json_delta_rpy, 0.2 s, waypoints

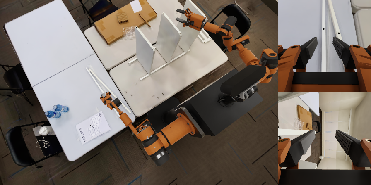R 602 -258 607, 93 26 -26, 27 0 96, 54. L 572 499 62, 64 4 -77, 6 -100 0, 43. Camera 106 378 1400, 21 -13 -97, -54 -84 0

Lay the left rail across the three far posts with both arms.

{"right": {"position": {"x": 0.1, "y": -0.2, "z": 2.8}, "rotation": {"roll": 0.4, "pitch": -0.1, "yaw": 0.0}, "grip": 0.77}, "left": {"position": {"x": 1.1, "y": -1.7, "z": -5.7}, "rotation": {"roll": -0.1, "pitch": 0.1, "yaw": 0.4}, "grip": 0.61}}
